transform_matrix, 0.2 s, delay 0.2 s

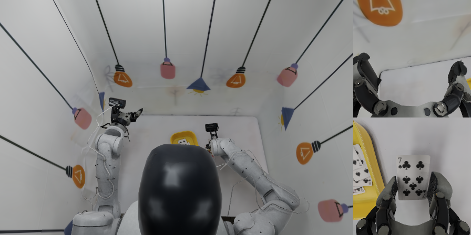R 454 -217 95, 39 0 -92, 13 -99 5, 55. L 557 236 335, 94 -16 -29, -17 -99 -1, 120. Camera 26 -8 1228, 47 1 -88, 3 -100 1
right matrix: 0.910 0.126 0.394 0.454 0.136 -0.991 0.003 -0.217 0.391 0.052 -0.919 0.095; gripper: 0.055
left matrix: 0.287 -0.170 0.943 0.557 -0.058 -0.985 -0.160 0.236 0.956 -0.009 -0.292 0.335; gripper: 0.120

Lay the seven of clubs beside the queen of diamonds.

right matrix: 0.905 0.018 0.424 0.443 0.054 -0.996 -0.074 -0.280 0.421 0.090 -0.902 0.030; gripper: 0.047
